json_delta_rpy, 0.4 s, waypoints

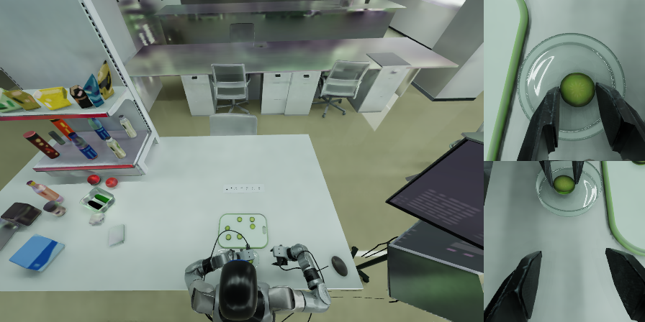R 189 -157 56, 0 71 -70, 100 -1 -1, 57. L 182 -34 19, 8 -61 -79, -99 -17 2, 31. Camera -41 -18 1124, 64 1 -76, 0 -100 -2

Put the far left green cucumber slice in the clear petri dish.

{"right": {"position": {"x": 0.4, "y": 0.0, "z": 0.0}, "rotation": {"roll": -0.3, "pitch": 0.0, "yaw": 0.1}}, "left": {"position": {"x": 4.0, "y": -4.0, "z": 0.0}, "rotation": {"roll": -1.7, "pitch": -0.8, "yaw": -0.7}, "grip": 0.34}}
